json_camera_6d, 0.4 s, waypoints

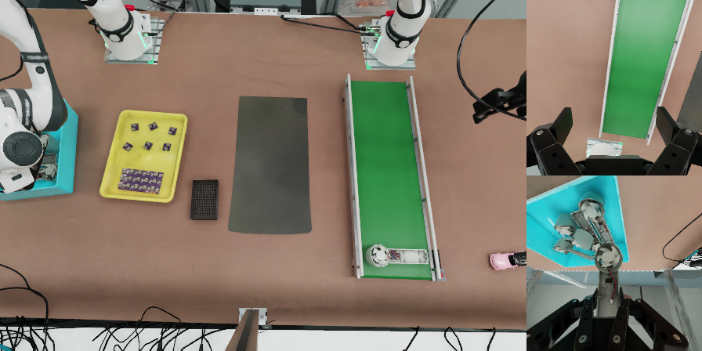R -774 -30 849, -79 7 60, -12 95 -28, 43. L 487 -122 651, 5 28 96, -99 12 1, 89. Camera 1039, 1 -32 -95
{"right": {"position": [-0.774, -0.030, 0.849], "rotation": [0.595, 0.298, 0.747, -0.125, 0.952, -0.281], "gripper": 0.043}, "left": {"position": [0.487, -0.122, 0.651], "rotation": [0.109, 0.953, -0.284, -0.993, 0.118, 0.014], "gripper": 0.089}}

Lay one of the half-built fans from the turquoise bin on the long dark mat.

{"right": {"position": [-0.766, -0.039, 0.845], "rotation": [0.614, 0.275, 0.740, -0.133, 0.960, -0.246], "gripper": 0.003}, "left": {"position": [0.487, -0.122, 0.651], "rotation": [0.109, 0.953, -0.284, -0.993, 0.118, 0.014], "gripper": 0.089}}
